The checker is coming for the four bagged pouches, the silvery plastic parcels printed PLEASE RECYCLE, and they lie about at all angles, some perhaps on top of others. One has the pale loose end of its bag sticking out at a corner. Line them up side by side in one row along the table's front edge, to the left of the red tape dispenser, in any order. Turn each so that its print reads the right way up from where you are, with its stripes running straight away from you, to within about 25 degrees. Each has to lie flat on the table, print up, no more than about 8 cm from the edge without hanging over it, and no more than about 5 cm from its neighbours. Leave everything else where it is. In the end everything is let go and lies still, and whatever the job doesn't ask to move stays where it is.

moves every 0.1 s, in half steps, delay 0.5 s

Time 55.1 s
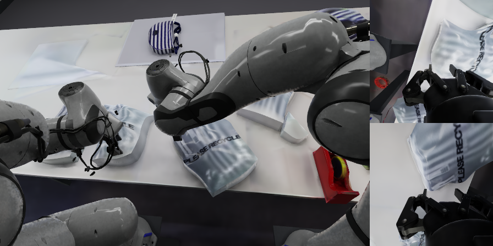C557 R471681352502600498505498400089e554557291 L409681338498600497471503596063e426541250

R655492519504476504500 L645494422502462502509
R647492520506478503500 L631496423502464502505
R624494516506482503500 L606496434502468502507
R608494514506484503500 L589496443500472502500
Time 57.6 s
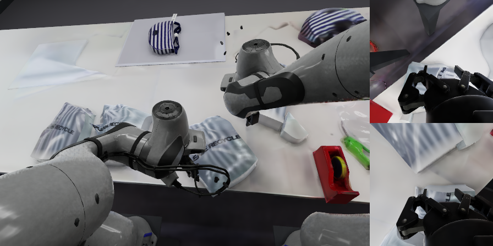C557 R532679362500600499541499409089e569545273 L471680313496600495429500571088e428545232

hold
hold
hold
hold
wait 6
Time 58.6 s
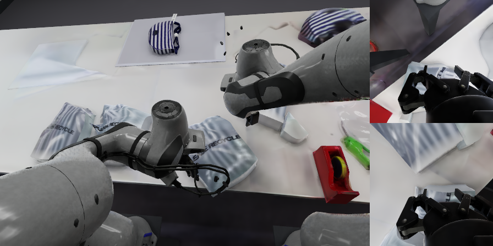C557 R532680362500600499541499409089e569546274 L471679313496600495429500570088e428545231

R502514498 L498518500
R500530498 L498532500
R500554498 L498560500
R498574498 L502582504
R500586498 L506598503
R500592496 L510608503
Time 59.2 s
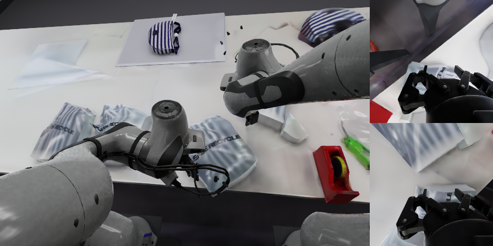C557 R532680363500600499541499409089e569546275 L471679313495600495429500571088e429545232

R497592494 L512610501
R495588494 L518610500
R491576495 L528600497497496494500
R489564495 L538588496497494490500
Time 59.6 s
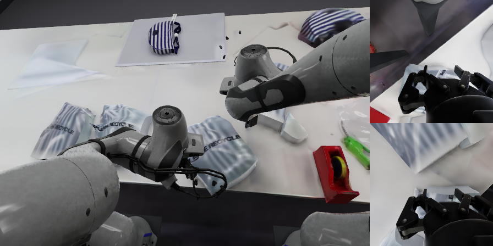C557 R532686363500600499541499409089e571548279 L469685313494600496430499571088e431544237

R481540494 L554562501497492486500
R475522490 L567540508498492482500
R471508487 L570524515500492482500
R470502485 L568514518502494484500
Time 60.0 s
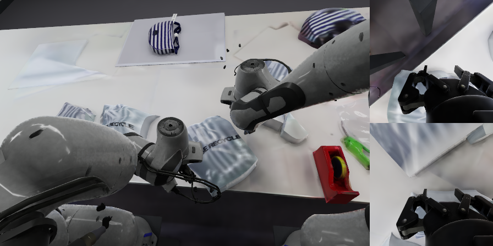C557 R532699362500600499541499409089e574553289 L466699314491600498431495573088e436542257

R474502482 L562508516505496485500
R476502482504504498500 L556506515505498487500
R475504486504510498500 L528504519503504490500
R471506487504516498500 L507502527501510490500
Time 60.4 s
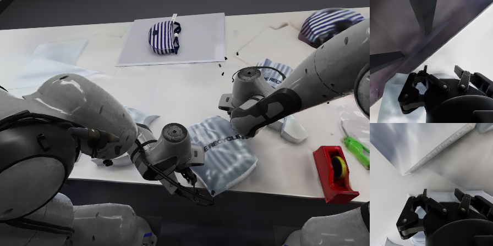C557 R529705361499600498541499409089e574556294 L468707315493600498431497573088e434544277

R456504484502524498500 L478504542501520490500
R444504483502532498500 L455506557501526490500
R434504480500536500500 L442508566501530490500
R430504481500538500500 L438508570501534488500
